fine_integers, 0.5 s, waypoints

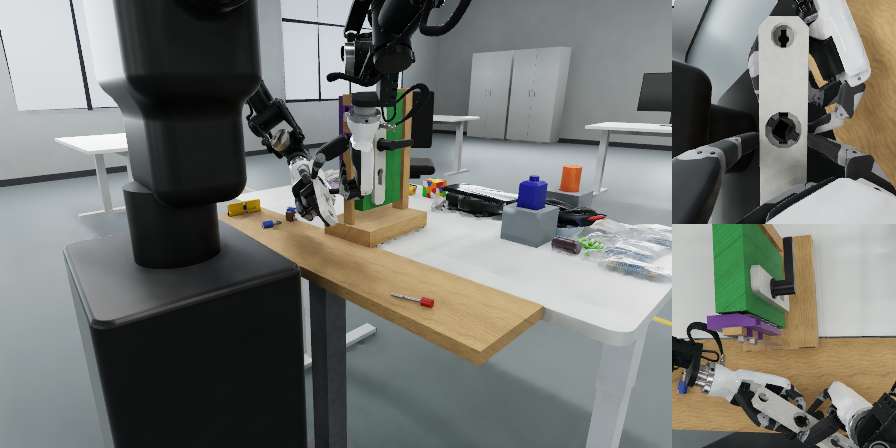R 225 -79 172, -48 69 -54, 66 -12 -74, 37, tips -3 107 205, -4 165 212, -13 120 143, -34 125 145, -52 130 146. L 216 -60 161, -59 -76 27, 37 -55 -75, 23, tips 11 114 205, 12 158 210, 20 120 144, 41 126 145, 59 131 145. Camera -231 -769 348, 55 78 -30, 81 -58 -1
22536,-7880,17155,-18234,-11283,670,3723,-286,10718,20471,-403,16480,21181,-1274,12022,14334,-3385,12469,14472,-5184,13038,14608,21625,-6012,16059,11688,14849,-24862,2262,1074,11434,20535,1217,15767,21000,2024,11964,14402,4060,12557,14503,5851,13077,14548

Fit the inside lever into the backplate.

22265,-7683,17480,-20895,-8480,2307,0,-285,10712,20472,-404,16509,21189,-1274,12022,14334,-3384,12470,14470,-5184,13038,14608,21791,-6231,16471,11625,14723,-24953,0,1073,11395,20545,1217,15756,20996,2023,11966,14396,4060,12558,14503,5851,13077,14547
